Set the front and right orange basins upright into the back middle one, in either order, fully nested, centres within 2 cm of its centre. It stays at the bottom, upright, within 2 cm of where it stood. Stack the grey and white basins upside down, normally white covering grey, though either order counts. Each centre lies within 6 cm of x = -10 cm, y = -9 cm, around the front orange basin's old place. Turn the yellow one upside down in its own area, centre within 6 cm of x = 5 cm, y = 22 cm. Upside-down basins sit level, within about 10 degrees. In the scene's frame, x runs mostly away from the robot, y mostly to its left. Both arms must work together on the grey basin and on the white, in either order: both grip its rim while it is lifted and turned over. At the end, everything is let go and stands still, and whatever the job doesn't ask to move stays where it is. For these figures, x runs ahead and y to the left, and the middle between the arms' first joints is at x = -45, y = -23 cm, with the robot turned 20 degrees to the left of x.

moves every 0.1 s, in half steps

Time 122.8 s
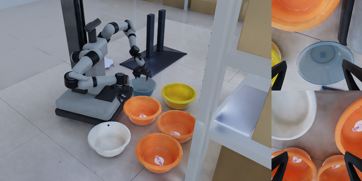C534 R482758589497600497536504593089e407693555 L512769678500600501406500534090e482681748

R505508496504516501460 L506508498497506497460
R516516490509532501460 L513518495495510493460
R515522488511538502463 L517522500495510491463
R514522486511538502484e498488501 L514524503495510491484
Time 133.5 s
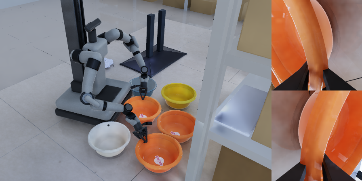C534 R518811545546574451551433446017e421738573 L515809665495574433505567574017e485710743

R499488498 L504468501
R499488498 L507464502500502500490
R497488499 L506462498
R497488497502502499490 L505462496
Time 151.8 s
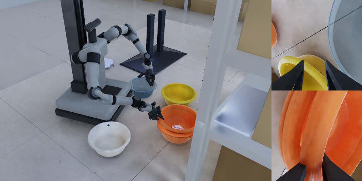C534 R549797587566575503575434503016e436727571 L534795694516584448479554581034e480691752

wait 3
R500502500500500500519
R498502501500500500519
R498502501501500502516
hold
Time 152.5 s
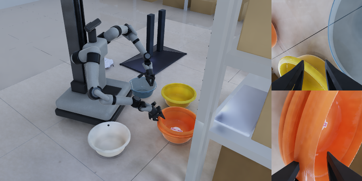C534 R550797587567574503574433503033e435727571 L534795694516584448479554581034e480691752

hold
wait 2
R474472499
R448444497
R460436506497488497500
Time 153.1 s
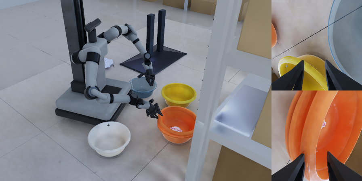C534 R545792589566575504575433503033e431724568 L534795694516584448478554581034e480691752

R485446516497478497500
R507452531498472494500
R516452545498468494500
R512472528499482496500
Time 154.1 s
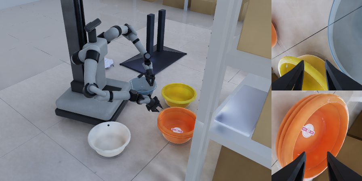C534 R545780595567572517570431519033e431717565 L534795694516584448478554581034e480690752

hold
hold
L487510534507500502500e493492505
L455532623523498505500e476474517
L409548726540498511500e454452527
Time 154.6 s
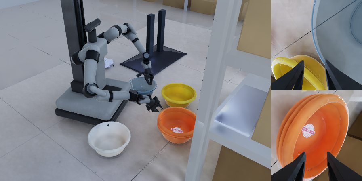C534 R545780595567572516570431519033e431717565 L529798707514588455479547586034e477687753

L378538788552496515500e444438529
L365516768547496517500e448440521
L398496673531498514500e465458510
L457492569513500506500e486482503
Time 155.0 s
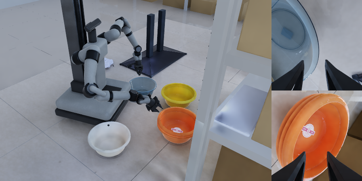C534 R545780595567572516570431519033e431717565 L507801753505598482474519595034e469678757

L493498505
L505500492
L502502493
L502502495
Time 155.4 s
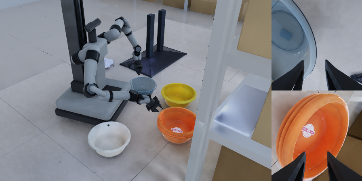C534 R545780595567572516570431519033e431717565 L506801753505598482474519595034e468677757

L501502496
L501500496
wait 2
R500504513500496500500e503504503
R503514550499482498500e515512512
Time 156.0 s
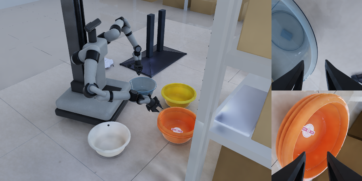C534 R546781596567573517569431521033e432718566 L506801752505598482474519595034e468677757

R504528605499464496500e530526523
R499536662501448496500e543536538
R490534701502436493500e554542551
R471536721502426493500e560542561
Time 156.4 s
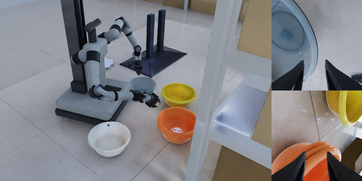C534 R543791628557572539555431547033e440725573 L506801752505598482474519595034e468677757

R450536726500420494500e563538569
R432532718498420494500e563532575
R418524697496422495500e559524576
R417516666494428496500e554516572
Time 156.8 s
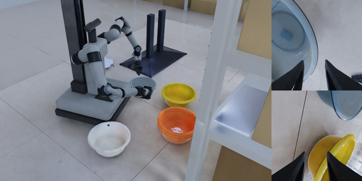C534 R527800669529573561519433571033e451731587 L506801752505598482474519595034e468677757

R426512624492438496500e544508563
R442506587493452498500e533504550
R466500548497472499500e520500531
R488498519500488500500e509498512
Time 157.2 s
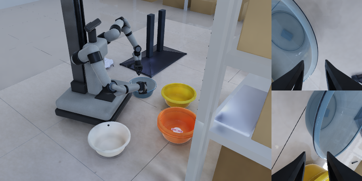C534 R517801685512576564497435576033e457732596 L506801752505598482474519595034e468677757

R495498504
hold
hold
hold
hold
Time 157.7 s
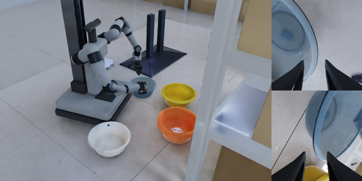C534 R516802685511576564497436577033e457732597 L506801752505598482474519595034e468677757

hold
hold
hold
R500506506502500499512 L502508499500500500512
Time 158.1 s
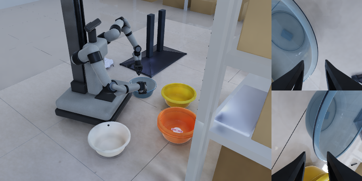C534 R516802685511576564496436576036e457732597 L506801752505598482474519595036e469678757

R502512512502500499512 L501516497498500501512
R502518512500502500507 L503520497500500500507
R500516517 L503520497
R499516515 L502518499
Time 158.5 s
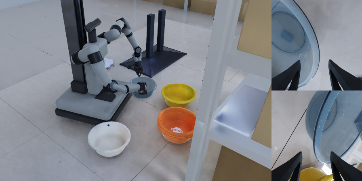C534 R517804687511576564496436577045e458733599 L506804751505598481475519595045e470680757

R500514513 L503516501
R500512513 L504514501
R500510513 L506512500
R502510510 L504512501
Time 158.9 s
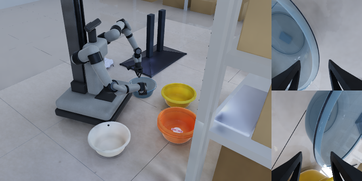C534 R517806688511576564496436577045e458734601 L506806751504598481474519595045e470682757

R501510508 L504512501
R501512508 L504512501
R502512510 L504510501
R502510510 L505510502
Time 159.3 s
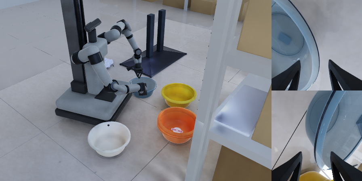C534 R517808689511576564496436577045e459735603 L506808751504598481474519595045e471683757

R502508510 L505512502
R502510510 L504512501
R502510510 L504512501
R502510510 L504510501
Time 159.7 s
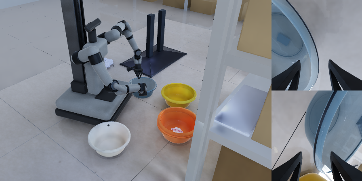C534 R517809691511576564496436577045e459735604 L507809751504598481474519595045e472684756

R502510510 L504510501
R501508508 L504508501
R499504504 L505506502
R501502504 L505504502
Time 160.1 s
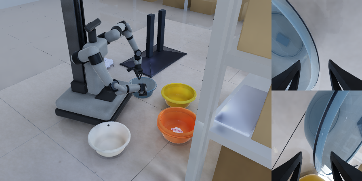C534 R517810691511576564496436577045e459736605 L507811750504598481474519595045e472685756

L503502503
L503502503
R501504502 L503502503
hold
hold
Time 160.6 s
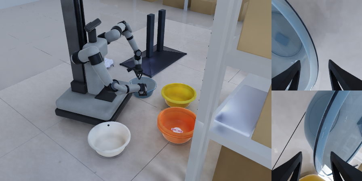C534 R517811692511576564496436576045e459736606 L507811751505598482475519595045e472686756

hold
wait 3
R500500500500500500460 L500500500498500501460
R500500500500500500460 L499500498498500501460
R500500500500500500470 L499500498500500500471
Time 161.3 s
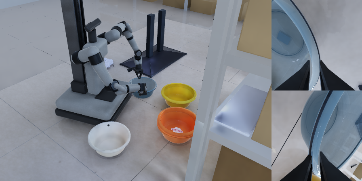C534 R517810693511575565496435576011e459736605 L508811750506598480475521594015e472686756

R501502496498500501490 L497502503503500501487
R501502496498500501490 L495500504503500501487
R499502496498500501490 L495500504503500501487
R513466472503502503490 L517462477496502501490
R527428446509506507490 L536424453491502503490
R544402427511508507490 L549400436486502503490
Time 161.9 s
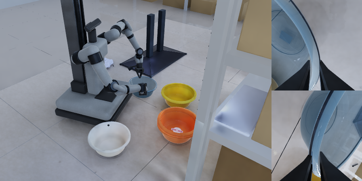C534 R518803686509573568501432573011e459733600 L511803743502597476476524594014e471681756

R549392429513508506490 L554398438485504501490
R534396430517510511490 L542402438485502505490
R525404423517512513490 L535402432482502509490
R518424426516512515491 L526416435483500511490
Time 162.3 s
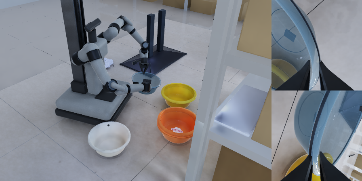C534 R524784673507565576512424564010e458726590 L518784730496594466476532592014e470675756

R516436433514510514491 L524428442484500510490
R510462462507506508491 L511462471492500507490
R509480484 L506488494
R504492499 L502500506
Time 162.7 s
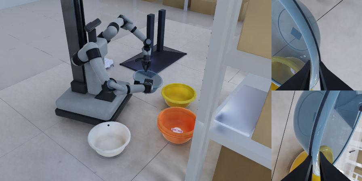C534 R525778667506562578518422561010e457722585 L521776724493592461476537590013e470673755

R504492499 L500500506
R504492499 L500500506
R504492499 L501500508
R504492499 L501500508
R504492499 L500500506
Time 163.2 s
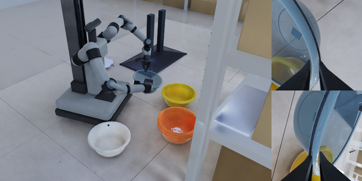C534 R525778667506562578518423561010e457722585 L521776724493592460476537590013e471673755

R504494499 L500500506
R499478475512508510491 L502478482492498507490
R495460451521514522491 L502458459485496516490
R499468445521516524491 L503462456485496518490
R502482459516512520490 L506474468488496515490
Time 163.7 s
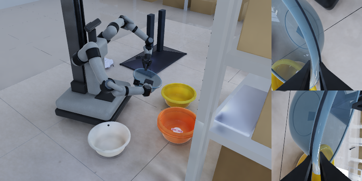C534 R523773661504554584531420551011e455720581 L521770717485587452470542586013e472674755

R501494478509508514490 L500490489495498508490
R497496480512510515490 L494494489494496513490
R495494474516512522490 L495488485490492519490
R498500475511510519490 L498492488494494513490
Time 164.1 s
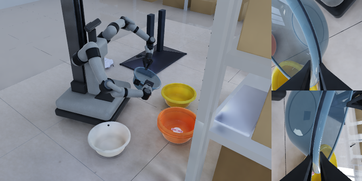C534 R523770658503546589543420541011e454719580 L521766714479581445462545581012e474676754

R496504476509510520490 L497496486494494513490
R494498472513512525490 L494494483490492520490
R493502464515514531490 L490498478485488524490
R495506462513514531490 L487504475485488524490
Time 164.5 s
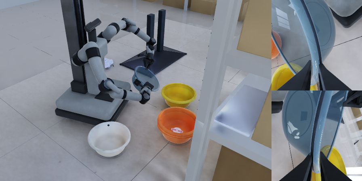C534 R520769654500537593561426529012e453718579 L522764709474572436449546573011e477679752

R495510463512514528490 L484514478488486526491
R494520460510514528490 L489514474487484524491
R492524465507510525490 L493512479488486519491
R488530468505510526490 L497512480490486519491
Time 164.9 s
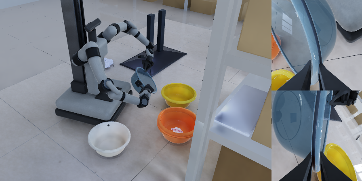C534 R521769649502529596574435518012e452718579 L519767705469562428436542564011e479684751

R486534467506512528490 L500510481488482519491
R486538462506512530490 L501512478488480521491
R483542466505512532490 L501514478489480523491
R478544470504510535500 L508510476490478525490
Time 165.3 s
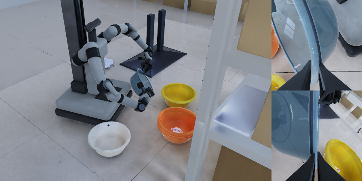C534 R521770643505522597585448507003e451719578 L515770701466552421424533555011e480688750

R478544470503508537500 L511512477491476527490
R480544469505508538500 L517512477491474529490
R485540471505510538498 L518512479493474528490
R485538471505510538498 L519514481494474530490
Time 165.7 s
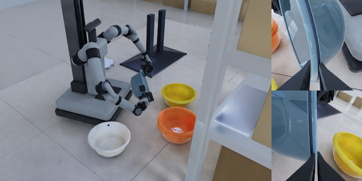C534 R521774639507519598594467500003e449720577 L517772697468542415413522544013e481692750

R488536472507508538498 L515514477494474532490
R490536472505508538498 L513516476494474532490
R489536474505510538498 L513518478497476533490
R492532473505510538498 L515516476497478533490
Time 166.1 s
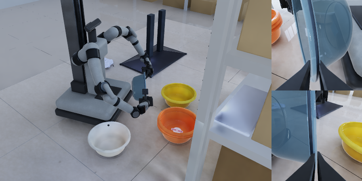C534 R521779634508516598600495493003e447721576 L519775692473532410404499529013e481695749

R492532473505510538498 L513516476497478533490
R492532477503508539497 L512518479498478535490
R494530477503510537497 L511518477496480536490
R493530475503510537497 L508520476496480536490
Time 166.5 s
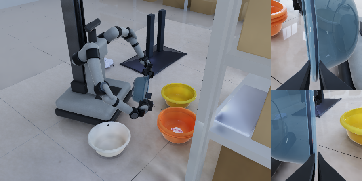C534 R521784630510515598597521487004e446721576 L521779688478526406404476516013e482698749

R495528474503510539497 L506522475498480537490
R495526474502510540497 L503520473498482537490
R493524475502510540497 L501518474498482537491
R494524477499510539497 L496520472500486536500
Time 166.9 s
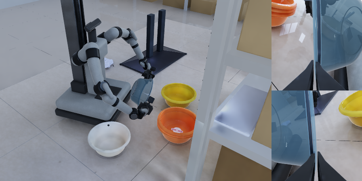C534 R520787626511516598586547483004e446719575 L523783686485522404412453503003e482699748

R492526477498512537497 L494522470501486538500
R493526475498512537497 L494522470501486538500
R496526476496512537497 L498522471502486535498
R494526477496512536497 L500522470504486535498
